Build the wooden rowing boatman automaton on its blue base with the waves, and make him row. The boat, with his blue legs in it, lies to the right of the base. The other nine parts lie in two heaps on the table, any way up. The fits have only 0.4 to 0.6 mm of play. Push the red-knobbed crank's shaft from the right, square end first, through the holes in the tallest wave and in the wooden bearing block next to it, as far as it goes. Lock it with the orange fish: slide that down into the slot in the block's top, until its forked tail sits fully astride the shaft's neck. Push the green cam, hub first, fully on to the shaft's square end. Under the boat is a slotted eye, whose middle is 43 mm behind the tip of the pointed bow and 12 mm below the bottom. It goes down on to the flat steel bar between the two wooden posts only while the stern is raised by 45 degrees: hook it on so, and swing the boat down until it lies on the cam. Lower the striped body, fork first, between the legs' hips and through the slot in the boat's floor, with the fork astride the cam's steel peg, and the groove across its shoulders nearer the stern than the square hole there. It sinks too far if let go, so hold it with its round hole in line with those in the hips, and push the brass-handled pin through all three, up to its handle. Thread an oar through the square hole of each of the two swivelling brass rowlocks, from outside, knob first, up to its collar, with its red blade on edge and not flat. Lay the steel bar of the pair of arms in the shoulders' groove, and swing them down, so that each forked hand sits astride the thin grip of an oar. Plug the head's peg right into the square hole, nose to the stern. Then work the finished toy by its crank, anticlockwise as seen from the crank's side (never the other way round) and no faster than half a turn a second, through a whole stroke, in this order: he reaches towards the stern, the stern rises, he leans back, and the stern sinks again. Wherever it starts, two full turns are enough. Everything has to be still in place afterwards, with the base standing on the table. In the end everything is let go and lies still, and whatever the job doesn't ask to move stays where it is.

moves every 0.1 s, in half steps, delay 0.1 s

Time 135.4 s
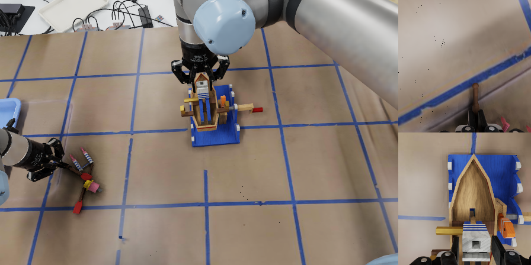C566 R496636345502600491600499508042 L386677305511599508544489589007

R539404437474482530480 L573428554516520492493
R555400394464474552480 L618410567522528489493
R563400361457468571490 L650400573525532487493
R557410336459468586494 L670396568526536484493
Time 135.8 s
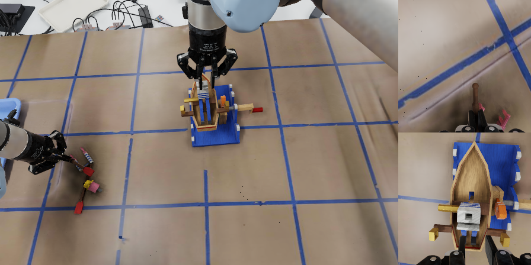C566 R500626339492598481598510514025 L392670311514598512550483585007

R548414325463472597500 L681394563526536484493
R532420321476480603500 L688394552526538484493
R520426322487488609500 L693394544525538483493
R494456347494496590500 L696394533525538483493
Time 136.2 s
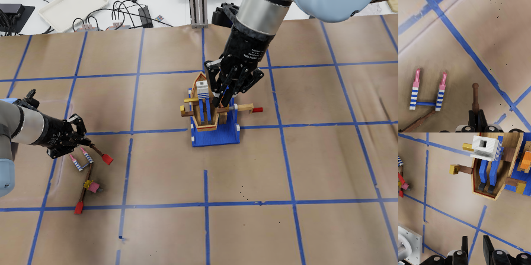C566 R506616318461584463585549521022 L413658318523595519560471574007

R472484374499500571500 L698394522524538481493
R470498415502502546500 L700396509523538479493
R475504447502502527500 L701396499523538479493
R485504472501502513500 L701398488523540479493
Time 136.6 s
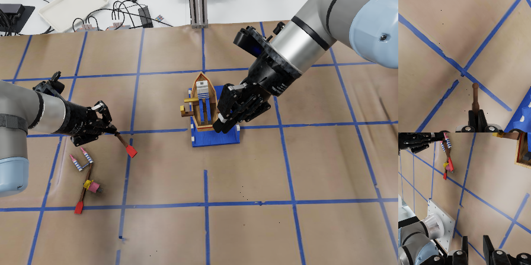C566 R504612302437567461565573521022 L437646322534591524568459560007

R492502486501500506500 L702398478521540478493
R497500495 L700400467520540479493
L699400458520540479493
L691406449517538478493
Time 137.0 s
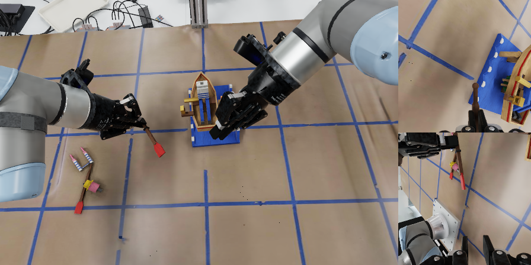C566 R503613300434564461562576521022 L461635319546585525573448545007

L682410441517538478493
L657424442514534480493
L636436443513530483493
L594454459509520488493
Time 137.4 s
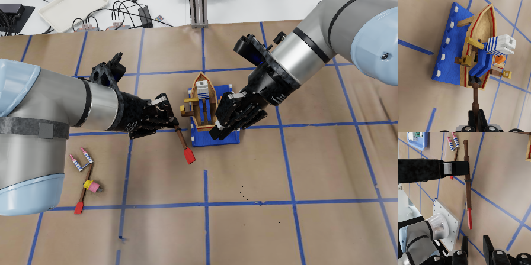C566 R503613300434564461561576521022 L480626314555580523574440531007

L561468473506514491493
L533480485504506495493
L516488492
L510492497
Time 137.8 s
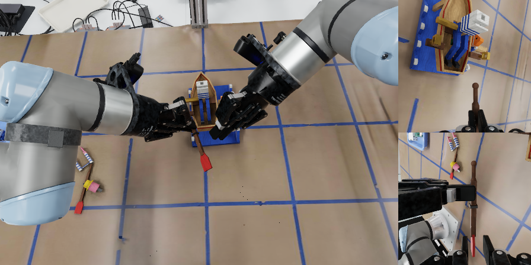C566 R503613300434564461561576521022 L491621309561576520573435523007

L506494499
L503496498
hold
hold
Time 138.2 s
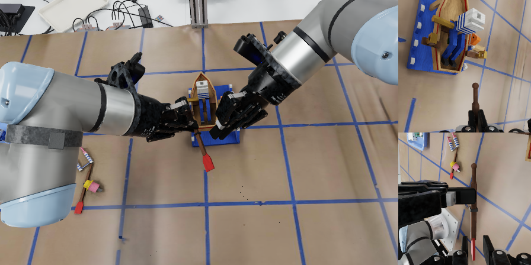C566 R503613300434564461562576521022 L492620309562576521573435523007

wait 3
R488514491
R476526484499500503500
R465536477
R458540474
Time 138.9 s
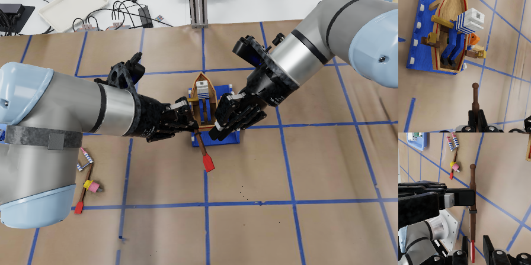C566 R502614299434564461561576521022 L492620309562576521572435522007

R459538476
R463534478
R470528481
R476522484
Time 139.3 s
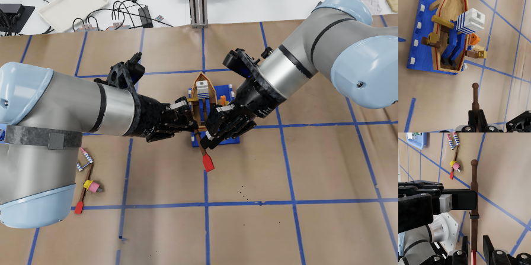C566 R497618296433564461561577521022 L492620309562576521573435523007

R484516489
R489510493
R492506495501500502478
R496502498500500500478
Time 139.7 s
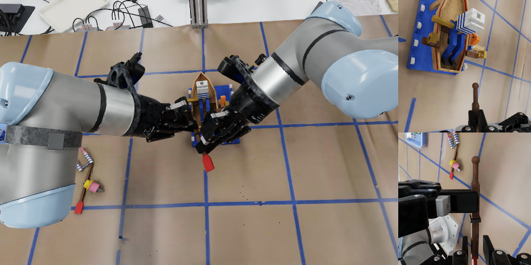C566 R495620295433563461561577521022 L492620309562576521573435523007

R496502498500500500478
hold
R499500498500500500492
R499500498500498500492
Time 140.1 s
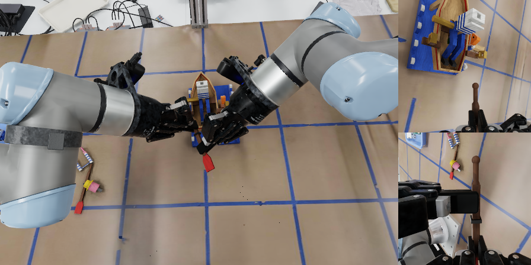C566 R495621295433563461561577521008 L492620309562576521573435523007

R499500498500498500492
hold
hold
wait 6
L501498502500502500514
